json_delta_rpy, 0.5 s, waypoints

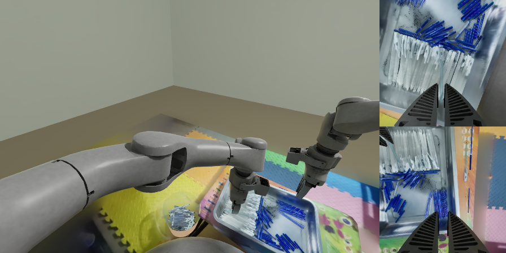R 450 -438 121, 5 -3 -100, 82 -57 6, 21. L 430 -173 37, 3 -2 -100, -98 22 -4, 14. Base. Camera 35 25 677, 87 0 -50, 0 -100 1

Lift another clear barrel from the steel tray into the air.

{"right": {"position": {"x": -0.1, "y": 0.0, "z": -0.1}, "grip": 0.18}, "left": {"position": {"x": 1.3, "y": 0.8, "z": -6.3}, "rotation": {"roll": 0.2, "pitch": -0.4, "yaw": -0.1}}}
